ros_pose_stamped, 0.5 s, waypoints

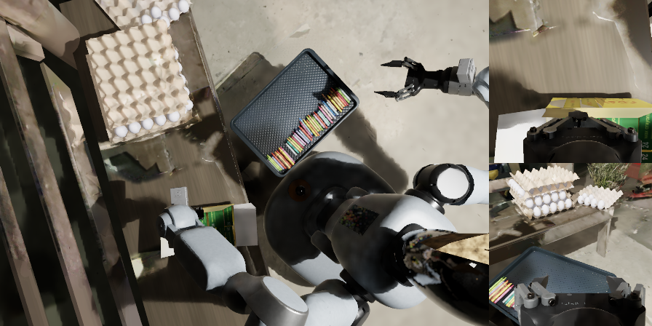R 279 -391 245, 74 35 -57, 41 -91 -2, 85. L 470 304 111, 1 0 -100, -70 -72 -1, 0. Camera 404 111 1242, 3 -4 -100, -78 -63 0
right_pose: {position: {x: 0.2788, y: -0.3913, z: 0.2449}, orientation: {x: -0.867, y: -0.184, z: -0.452, w: 0.105}}
right_gripper: {position: 0.0848}
left_pose: {position: {x: 0.4696, y: 0.3038, z: 0.1107}, orientation: {x: -0.927, y: 0.375, z: -0.005, w: 0.002}}
left_gripper: {position: 0.0000}

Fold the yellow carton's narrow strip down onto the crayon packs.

right_pose: {position: {x: 0.2789, y: -0.3910, z: 0.2449}, orientation: {x: -0.867, y: -0.183, z: -0.451, w: 0.105}}
right_gripper: {position: 0.0856}
left_pose: {position: {x: 0.4696, y: 0.3052, z: 0.1105}, orientation: {x: -0.927, y: 0.375, z: -0.003, w: 0.003}}
